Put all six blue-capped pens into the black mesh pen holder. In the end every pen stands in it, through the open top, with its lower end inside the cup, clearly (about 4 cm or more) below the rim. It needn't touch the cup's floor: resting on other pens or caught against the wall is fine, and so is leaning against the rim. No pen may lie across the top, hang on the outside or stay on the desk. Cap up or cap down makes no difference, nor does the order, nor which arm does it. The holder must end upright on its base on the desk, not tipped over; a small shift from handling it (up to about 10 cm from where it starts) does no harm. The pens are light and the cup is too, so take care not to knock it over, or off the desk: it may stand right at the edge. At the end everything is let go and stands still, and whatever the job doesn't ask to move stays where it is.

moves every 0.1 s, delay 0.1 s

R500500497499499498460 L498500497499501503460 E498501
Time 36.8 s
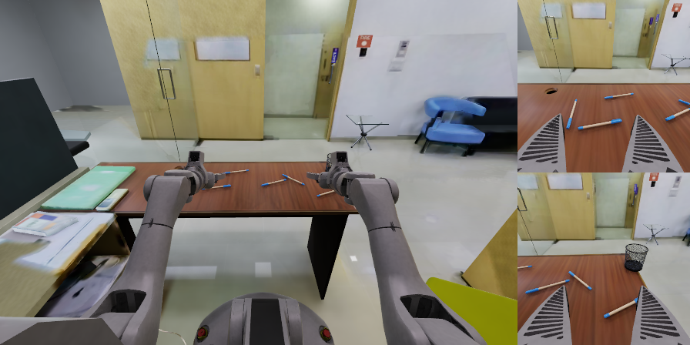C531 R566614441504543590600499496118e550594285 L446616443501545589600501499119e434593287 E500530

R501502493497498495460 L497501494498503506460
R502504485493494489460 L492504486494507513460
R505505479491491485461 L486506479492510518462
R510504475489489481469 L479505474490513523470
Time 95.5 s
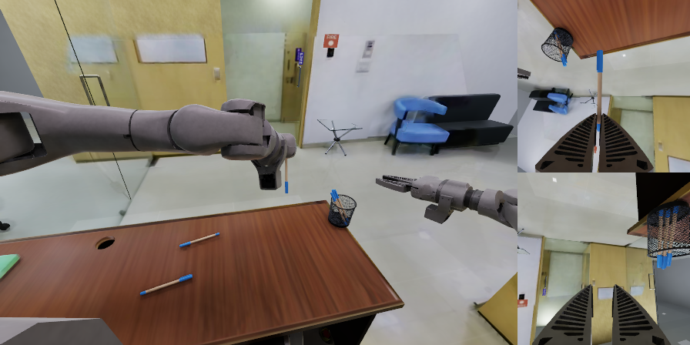C530 R617605417452527583414500450034e627541279 L529570398535544583406519529007e415516318 E500530

L567508513512507492500
L564515513512507491500
L564518513512507491500
L561527512512506491500
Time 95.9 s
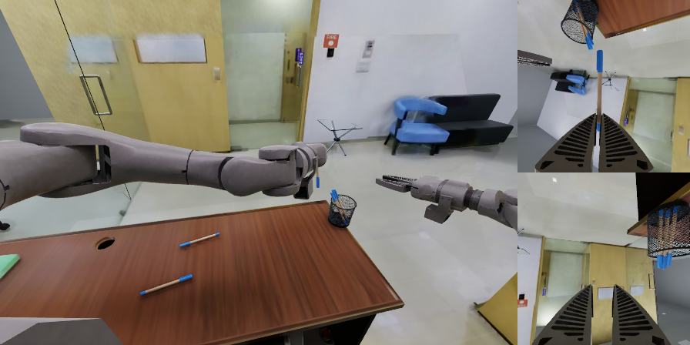C530 R617605417452527583414500450034e627541279 L552571404546525585412522541007e430528324 E500530

L559530512512506490500
L548535508508505492500
L538534506504503495500
L524524503502502498500
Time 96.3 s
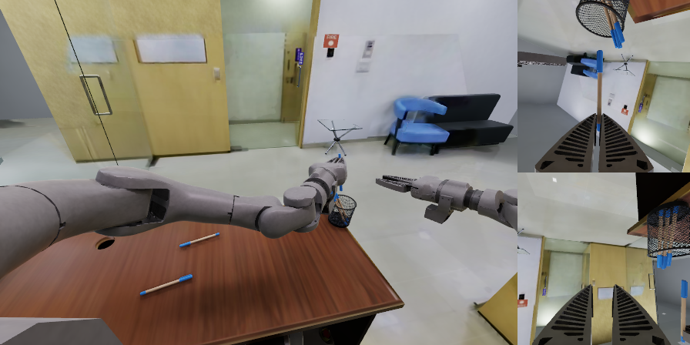C530 R617605417452527583414500450034e627541279 L572582409554506584418525551007e448545323 E500530

L515516500
L507508500
L503503499
hold
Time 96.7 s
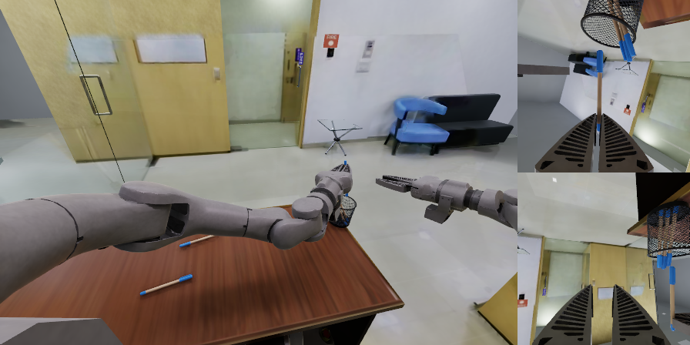C530 R617605417452527583414500450034e627541279 L578587410555504583419525553007e455551321 E500530

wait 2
L501505499
L501510499
L503520498
L504526497
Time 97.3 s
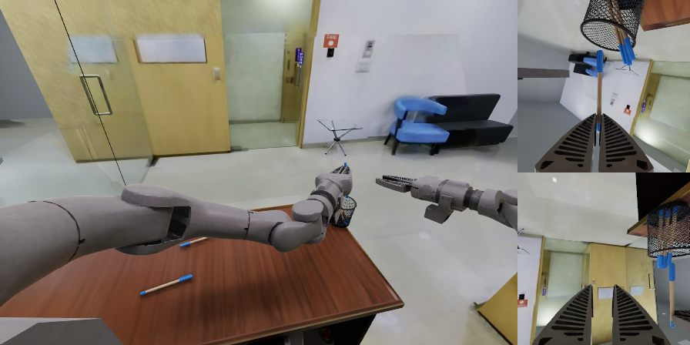C530 R617605417452527583414500450034e627541279 L578590410555504583419525553007e457552320 E500530

L504531496
L504531496
L504529497
L505525497
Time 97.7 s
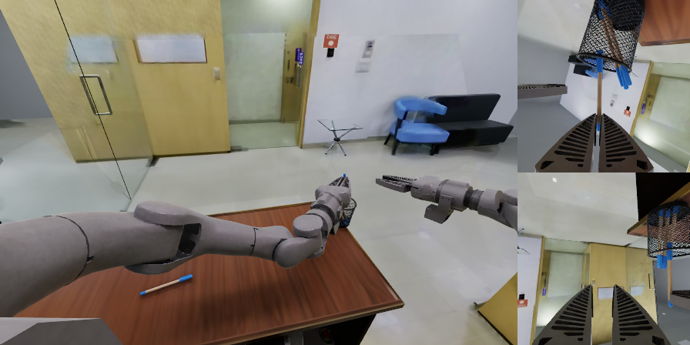C530 R617605417452527583414500450034e627541279 L579601409555504583419525553007e462558317 E500530

L504520497
L503517497
L502512498
L501508498
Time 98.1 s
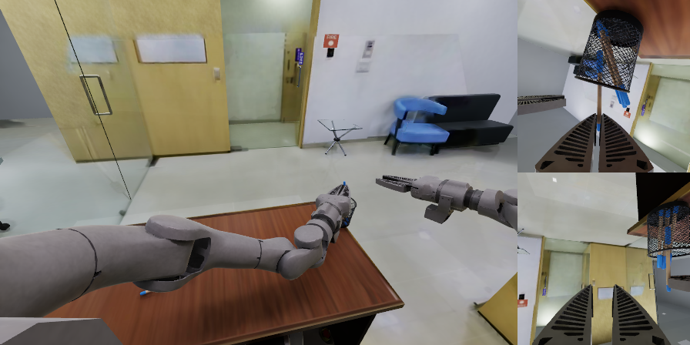C530 R617605417452527583414500450034e627541279 L581608409555504583419525553007e466562313 E500530

L501504498499500500522
L500501499499500500522
L500501500500500500513
L498502502
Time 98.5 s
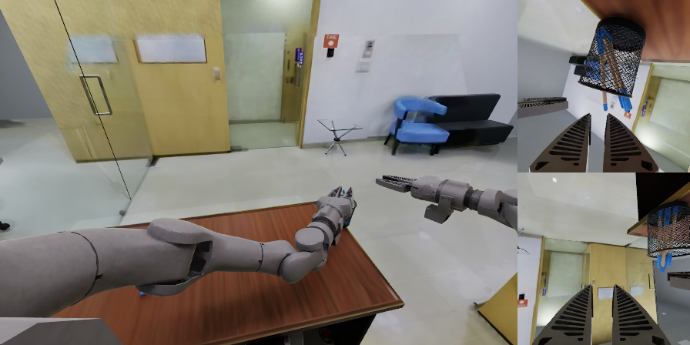C530 R617605417452527583414500450034e627541279 L581610408556504583419526553026e467563312 E500530

hold
hold
hold
hold
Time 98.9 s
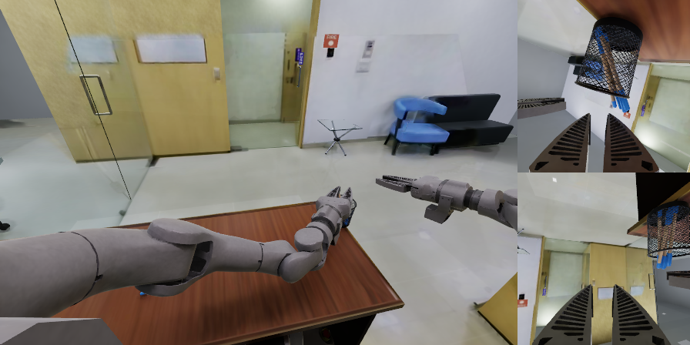C530 R617605417452527583414500450034e627541279 L581610408555504583419525553027e467563313 E500530

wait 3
L498497498500500500509
L496495496500500500509
L488492493498501502505
L482490490496502504500
L472491488492506509500
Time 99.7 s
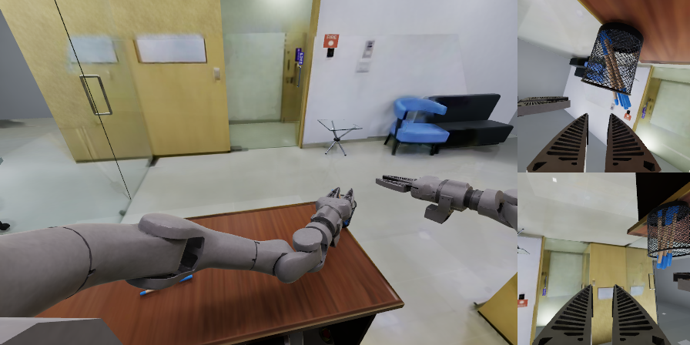C530 R617605417452527583414500450034e627541279 L579608404557507582420526553034e460560315 E500530

L465493485488509513500
L451493484487510516500
L443494481487511517500
L437497479488512518500
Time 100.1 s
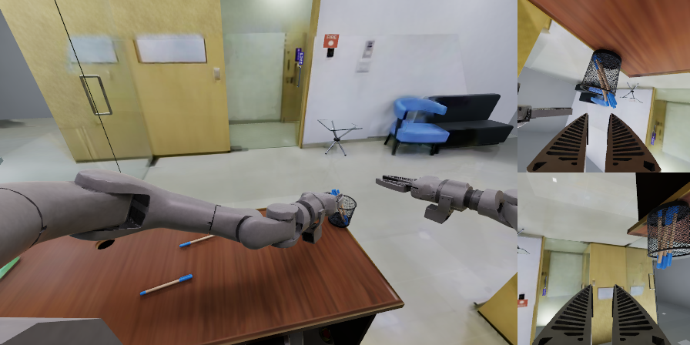C530 R617605417452527583414500450034e627541279 L566609395564532570423524559034e436543322 E500530

L434498479489511518500
L432501479489510517500
L432503478490510517500
L432505479491510517500
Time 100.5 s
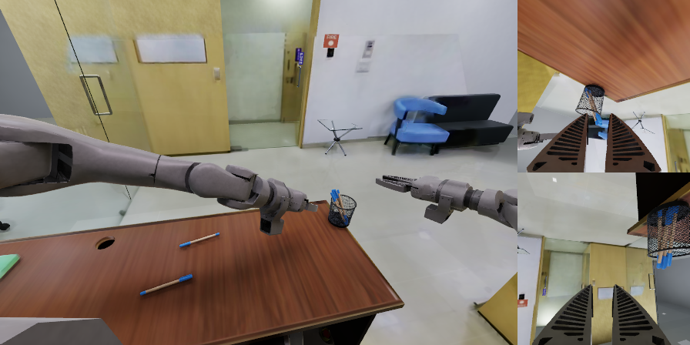C530 R617605417452527583414500450034e627541279 L541612383563559550429518568034e415521319 E500530

L432506478491509516500
L432507478492509516500e476475479
L433509477492509516500e481480481
L433512477492509517500
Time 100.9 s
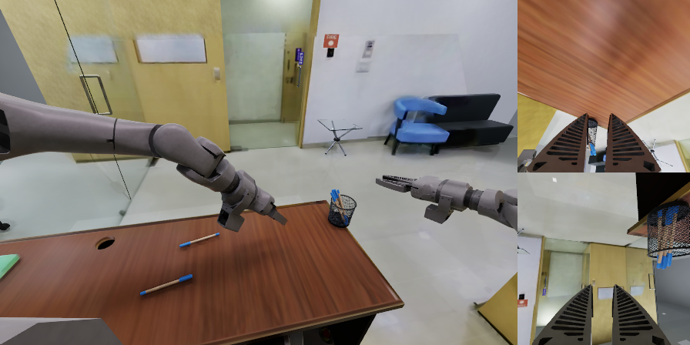C530 R617605417452527583414500450034e627541279 L516617372553578532436513576034e405508311 E500530

L433512478493509517500
L434512479494509517500
L434513478494509517500
L434515477494510518500
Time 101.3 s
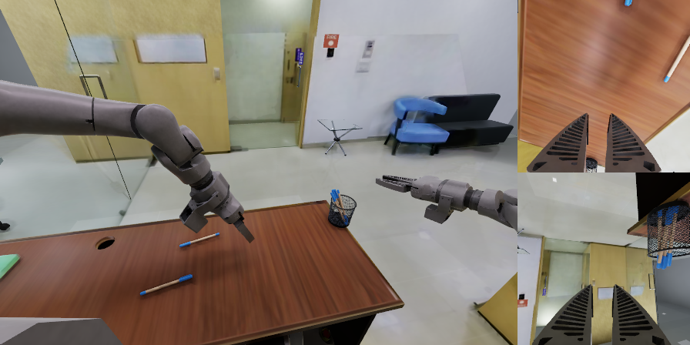C530 R617605417452527583414500450034e627541279 L487624360535593515446507584034e402501307 E500530

L434515477494510519500
L435516476494510520500
L437517476494510521500
L447515479496508515500
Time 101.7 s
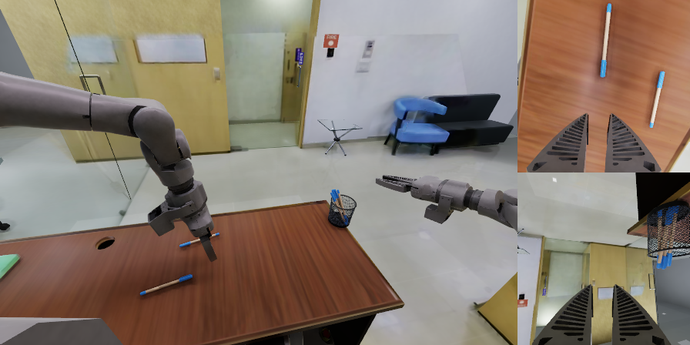C530 R617605417452527583414500450034e627541279 L460632349509600503457502590034e402499307 E500530

L455513482498505510500
L470508488499502504500e495493493
L481504493e497490493
L494497505
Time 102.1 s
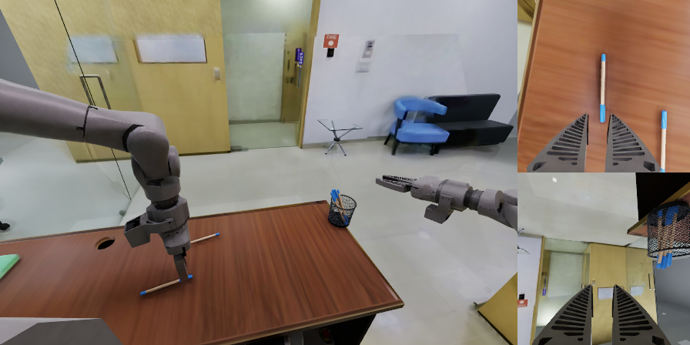C530 R617605417452527583414500450034e627541279 L447638342501600499462501592034e402498306 E500530

L499496506
L500498504
L500498503
L500498503
L500498503
L500499503
L500499502
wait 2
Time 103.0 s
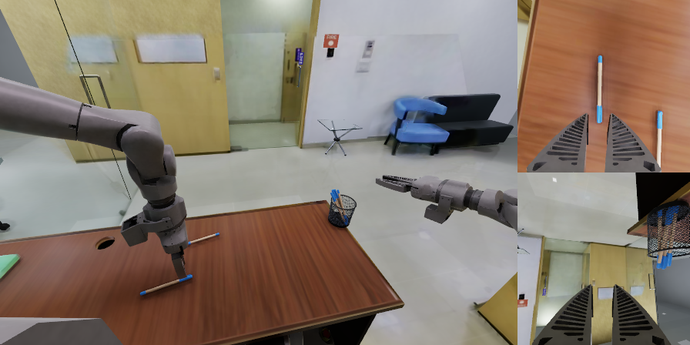C530 R617605417452527583414500450034e627541279 L447637343501600500462500592034e402496306 E500530

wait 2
L500505500500500500493
L500511500500500500493
L501517499
L501519497
L500517497e509503508
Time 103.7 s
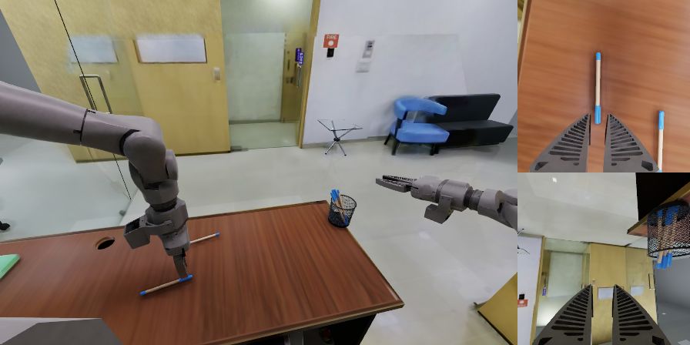C530 R617605417452527583414500450034e627541279 L447641344501600501462500592027e403498307 E500530

L500515497e509501508
L501508501
L500506499
L499505497
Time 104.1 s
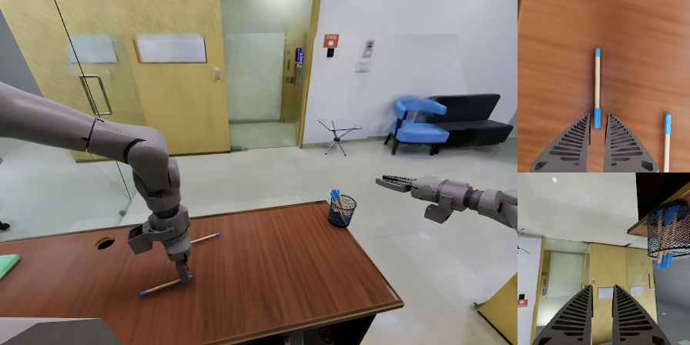C530 R617605417452527583414500450034e627541279 L447645344501600501462500592027e405499309 E500530

L499503497
L499502497
L499502497
L499502497
L500502497
L500501498
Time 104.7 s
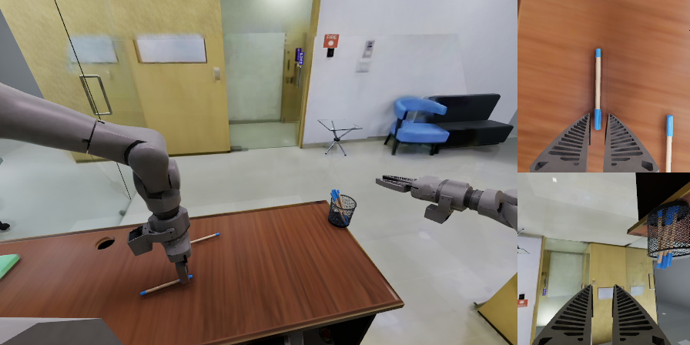C530 R617605417452527583414500450034e627541279 L447646344501600501462500592027e405499309 E500530

hold
hold
L500501499
L500502500
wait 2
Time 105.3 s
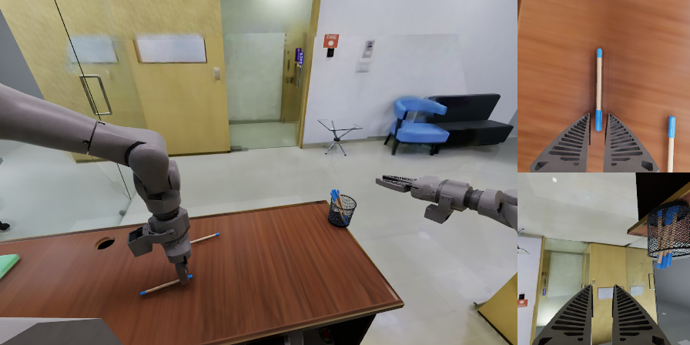C530 R617605417452527583414500450034e627541279 L447646344501600500462500592027e405499309 E500530

hold
hold
L500500500500500500480
L500500500500500500480
L500500500500500500493
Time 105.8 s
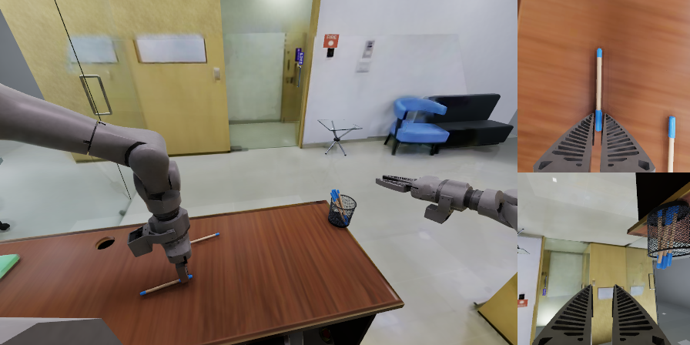C530 R617605417452527583414500450034e627541279 L447646344501600500462500592010e405499309 E500530

hold
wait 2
L502494500
L503487501
L508470505
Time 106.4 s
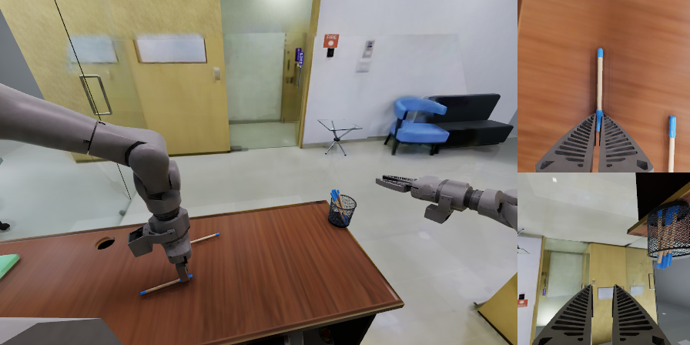C530 R617605417452527583414500450034e627541279 L448646343501600500462501592007e405498309 E500530

L512457507
L519447513503498496500
L524443516504497492500
L530442519505495487500e489472474
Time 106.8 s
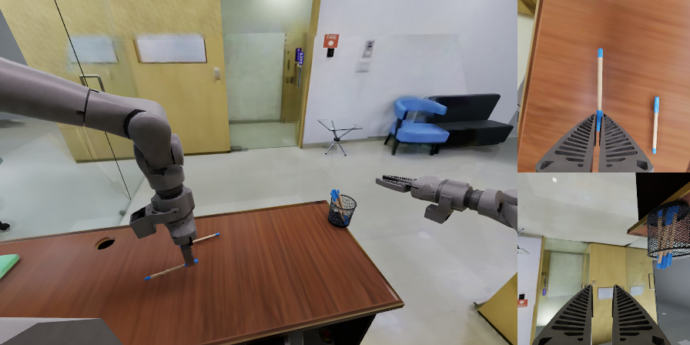C530 R617605417452527583414500450034e627541279 L455629346506600501460501592007e405491305 E500530

L534444520505493484500e486477472
L540445526507493483500
L542449526507494484500
L543454526507494484500
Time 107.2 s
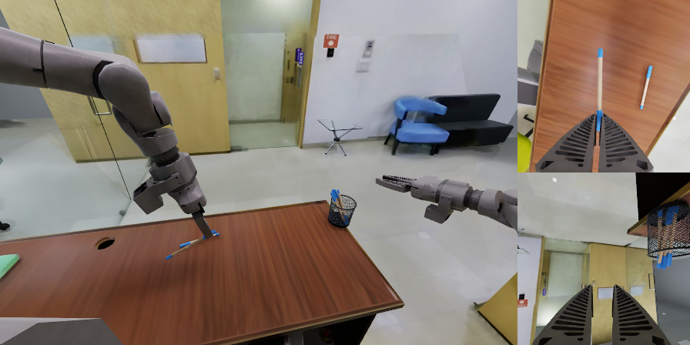C530 R617605417452527583414500450034e627541279 L472606355529595510452505588007e400483296 E500530

L545456527507493484500
L547460527507493485500
L548463528507494485500
L550467528507494485500
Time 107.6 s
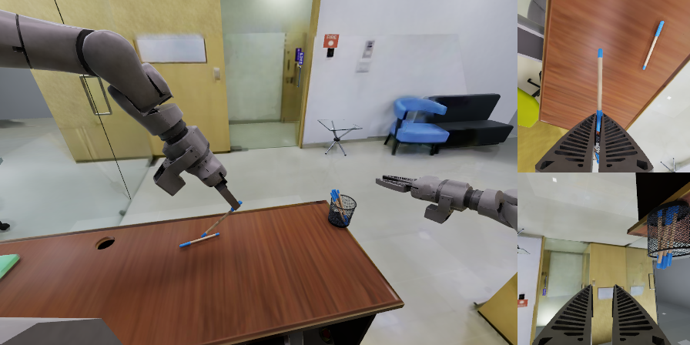C530 R617605417452527583414500450034e627541279 L489591364546587520447508584007e398483294 E500530

L551470527506494485500
L553474527507494485500
L554477527507494486500e505515516
L557481525507494485500e508519520
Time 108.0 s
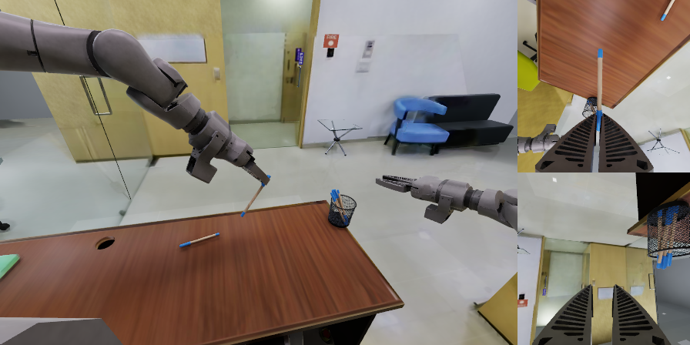C530 R617605417452527583414500450034e627541279 L510578376560572534441512580007e399485297 E500530

L556489523506494485500
L558491524507495485500
L560492525507495484500
L560499526508494484500
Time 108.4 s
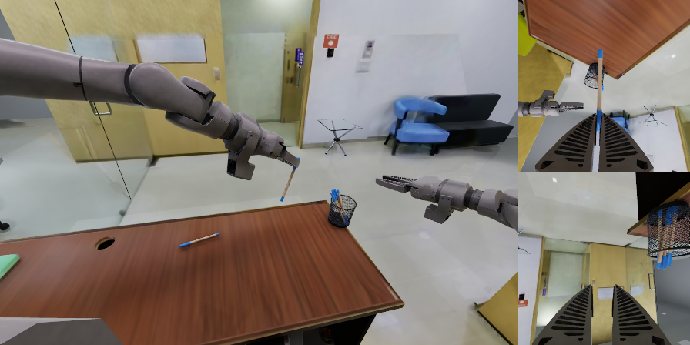C530 R617605417452527583414500450034e627541279 L532572387571554546438517576007e405493306 E500530

L560503526509493484500
L560511523509494483500e538557536
L560516523509494483500e546567532
L556530520508493483500
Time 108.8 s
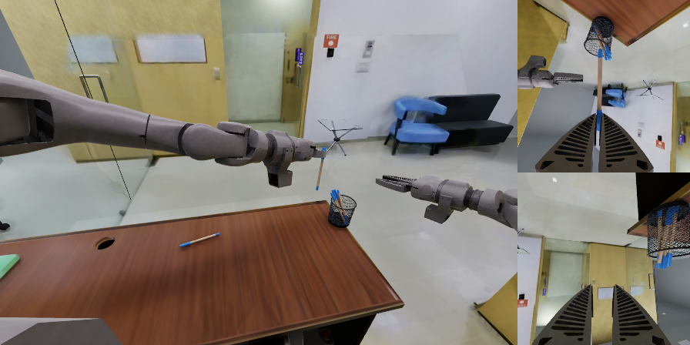C530 R617605417452527583414500450034e627541279 L555570400575528560435520573007e419510319 E500530

L555534518509493483500
L545537512506495487500
L536536508504497492500
L524524504502499496500
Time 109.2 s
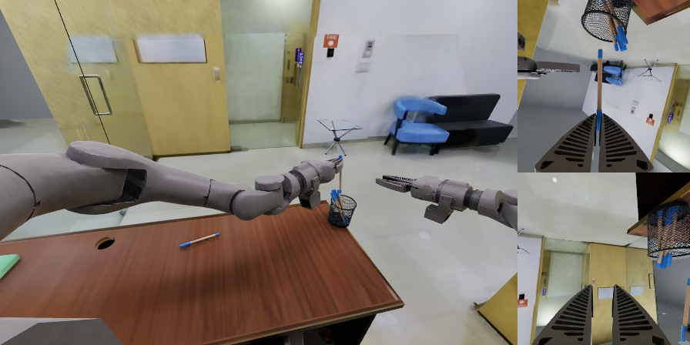C530 R617605417452527583414500450034e627541279 L574584409572505569432525569007e441537325 E500530

L516516501
L507505500
L503500500
L501497500
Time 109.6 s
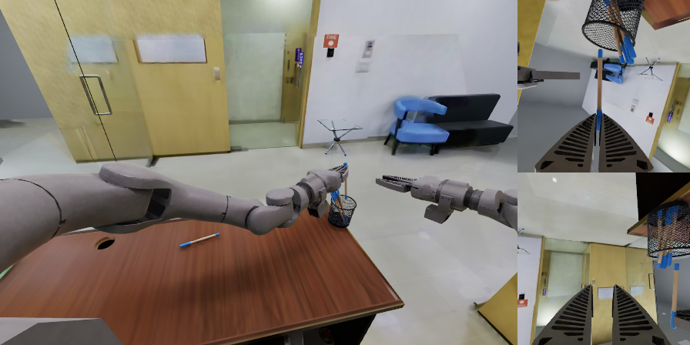C530 R617605417452527583414500450034e627541279 L578589410572504569433526569007e448544324 E500530

L501497500
L501498500
L501498500
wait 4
L500504499
L501509499
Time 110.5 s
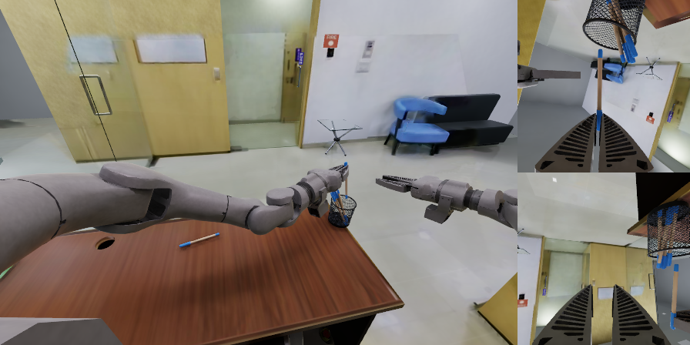C530 R617605417452527583414500450034e627541279 L578588410572504569433526569007e449545324 E500530

L502518498
L503526496
L503531495
L503532495
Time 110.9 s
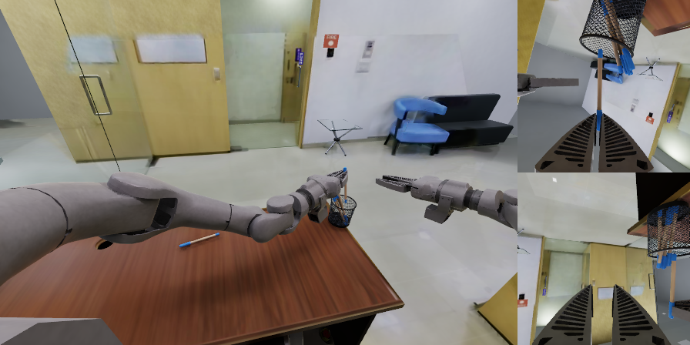C530 R617605417452527583414500450034e627541279 L579596409572503569433526569007e452549322 E500530

L503529495
L503527495
L503521496
L503518496
